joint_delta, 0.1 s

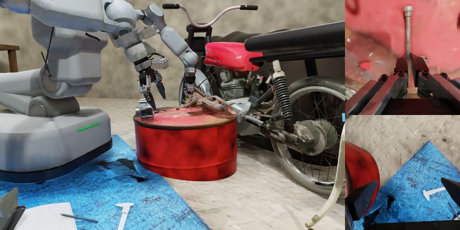R joints 0 26 -45 119 138 -29 61, 451 -177 148, 34 20 -92, 0 -98 -21, 101. L joints 127 26 -40 -72 -43 -3 44, 388 564 25, 2 -8 -100, -95 -30 0, 7. Camera 723 -948 267, -28 94 -19, 96 29 0

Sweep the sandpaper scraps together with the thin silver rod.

R500500500500500500500501 L416438535414472635471493
